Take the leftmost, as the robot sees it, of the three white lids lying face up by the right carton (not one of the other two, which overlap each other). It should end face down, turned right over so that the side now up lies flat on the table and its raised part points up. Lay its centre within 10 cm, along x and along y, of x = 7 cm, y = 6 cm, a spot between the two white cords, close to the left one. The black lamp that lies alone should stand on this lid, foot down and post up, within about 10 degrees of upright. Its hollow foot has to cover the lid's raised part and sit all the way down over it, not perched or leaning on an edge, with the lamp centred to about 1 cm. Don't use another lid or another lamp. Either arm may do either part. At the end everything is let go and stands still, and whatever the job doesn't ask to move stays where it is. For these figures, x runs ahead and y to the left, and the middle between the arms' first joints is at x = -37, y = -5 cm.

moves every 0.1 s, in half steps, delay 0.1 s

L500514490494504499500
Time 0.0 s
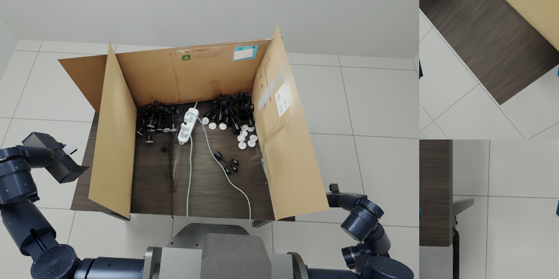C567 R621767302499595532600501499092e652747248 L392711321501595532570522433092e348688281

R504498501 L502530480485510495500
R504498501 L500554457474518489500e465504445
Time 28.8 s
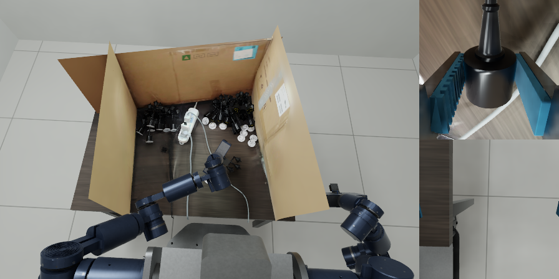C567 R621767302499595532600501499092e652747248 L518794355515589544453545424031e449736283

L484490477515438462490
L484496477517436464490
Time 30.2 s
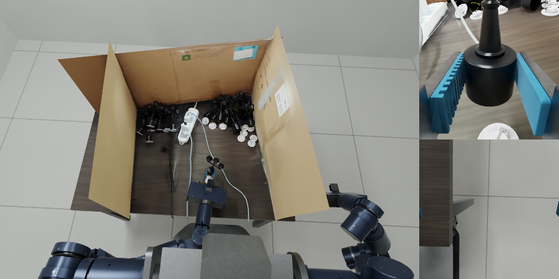C567 R621767302499595532600501499092e652747248 L506787333513531594598512482031e433762232

L491532474517494475490
L497532485508498489490
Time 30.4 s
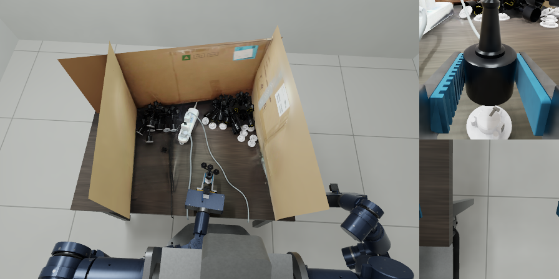C567 R621767302499595532600501499092e652747248 L504791329513522597599500486031e430763230

L499528496e514496480
L500514500e513496476
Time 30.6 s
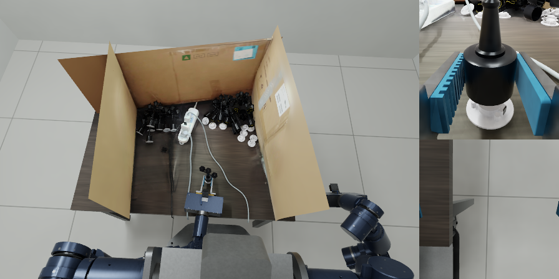C567 R621767302499595532600501499092e652747248 L504794328513519597599498487031e430763231

hold
hold
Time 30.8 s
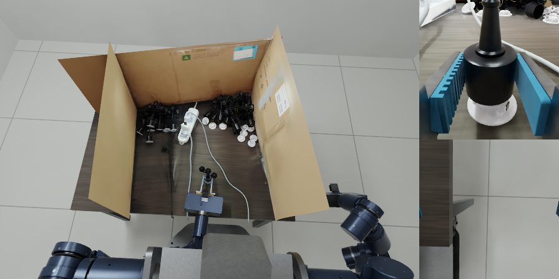C567 R621767302499595532600501499092e652747248 L504796328513519597599499487031e431763229

hold
L502506498
L504512499
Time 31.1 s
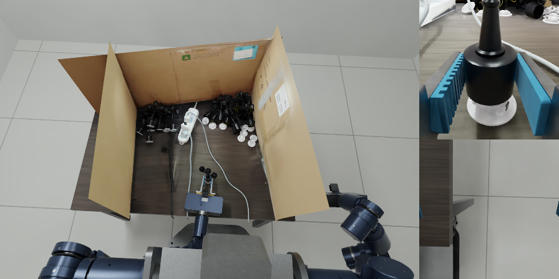C567 R621767302499595532600501499092e652747248 L504796328513519597599498487031e432763229

L502508498
Le504498491
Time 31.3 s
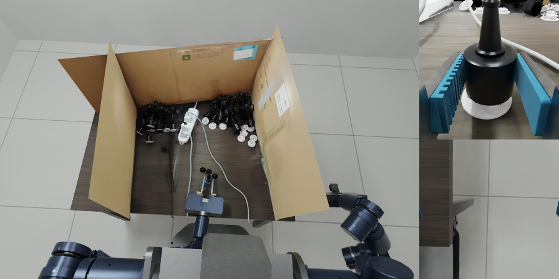C567 R621767302499595532600501499092e652747248 L505797327514519597599498486031e432763229

Le504498491
hold
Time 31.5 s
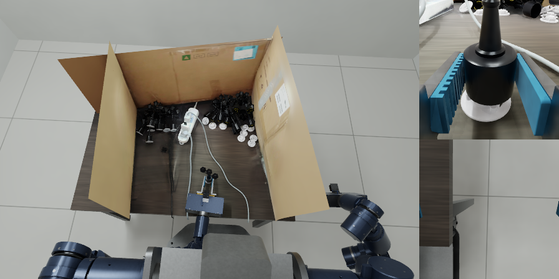C567 R621767302499595532600501499092e652747248 L505797327514519597599498486031e432762229

hold
hold
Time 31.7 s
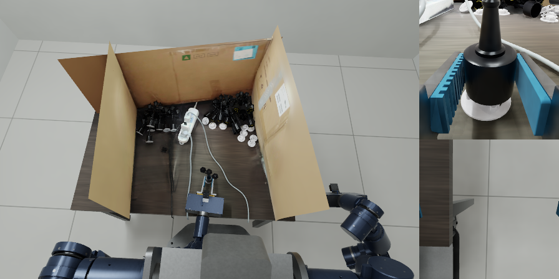C567 R621767302499595532600501499092e652747248 L505797327514519597599498487031e433762228

L498506502
L495512503
L498516502
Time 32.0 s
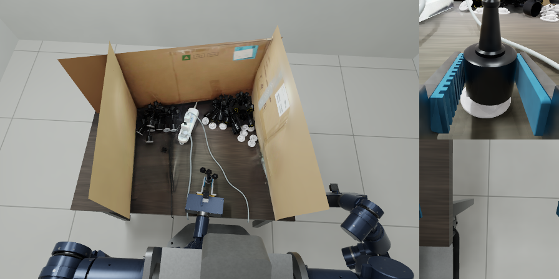C567 R621767302499595532600501499092e652747248 L505797327514519597599498487031e433762229

L500514500
L500508500e506498491
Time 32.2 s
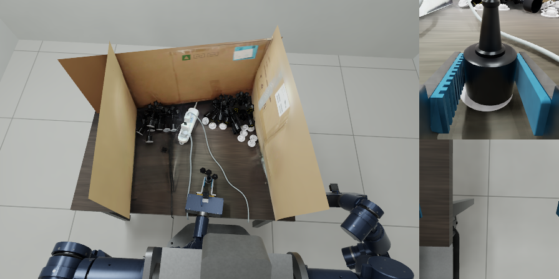C567 R621767302499595532600501499092e652747248 L505799327514519597599498486031e433762229

Le504498489
hold
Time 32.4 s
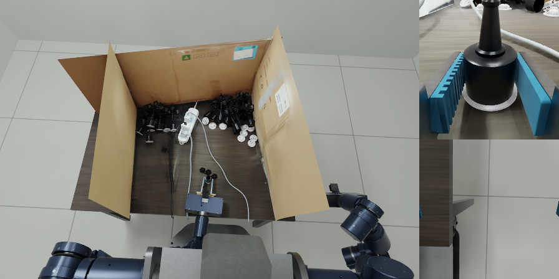C567 R621767302499595532600501499092e652747248 L504800328513519597599498487031e433762229

hold
hold
